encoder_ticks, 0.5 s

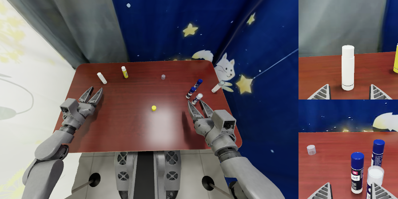R joints -110 0 7 -142 1 -39 8, 327 -254 97, 88 4 -47, 4 -100 -1, 50. L joints 91 7 -11 -100 -6 5 -19, 442 284 54, 95 -16 -26, -17 -99 0, 50. Base. Camera 128 -35 563, 43 2 -90, -1 -100 -2
793,2046,2127,438,2062,1603,2142,50,3083,2133,1921,907,1977,2104,1830,50,0,0,2048

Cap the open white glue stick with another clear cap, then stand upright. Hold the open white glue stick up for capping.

880,2019,2076,519,2047,1599,2147,51,3083,2133,1921,907,1977,2104,1830,52,0,0,2048
